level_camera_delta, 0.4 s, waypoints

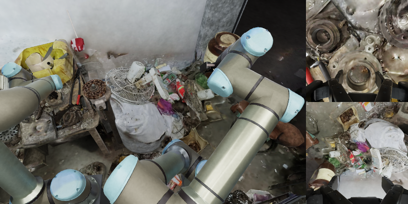R 261 588 552, -5 88 48, -100 -2 -6, 88. L -624 926 669, 9 97 22, -96 3 28, 66. Camera 1002, 0 83 56, 100 0 0

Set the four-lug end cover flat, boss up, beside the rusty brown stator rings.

R500500500500500500501 L501505501500500500460
